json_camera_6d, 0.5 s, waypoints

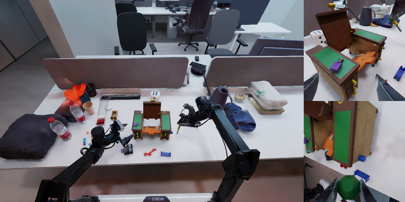R 175 140 792, -60 43 68, 80 37 48, 30. L -135 173 778, 76 -28 58, 62 59 -53, 83. Camera 865, 1 -69 -72
{"right": {"position": [0.175, 0.140, 0.792], "rotation": [0.047, -0.826, 0.562, 0.799, 0.369, 0.475], "gripper": 0.030}, "left": {"position": [-0.135, 0.173, 0.778], "rotation": [0.190, -0.759, -0.623, 0.616, 0.586, -0.526], "gripper": 0.083}}

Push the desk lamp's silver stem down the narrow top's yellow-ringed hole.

{"right": {"position": [0.135, 0.065, 0.810], "rotation": [-0.298, -0.950, 0.097, 0.627, -0.119, 0.770], "gripper": 0.015}, "left": {"position": [-0.135, 0.173, 0.778], "rotation": [0.190, -0.759, -0.623, 0.616, 0.586, -0.525], "gripper": 0.083}}
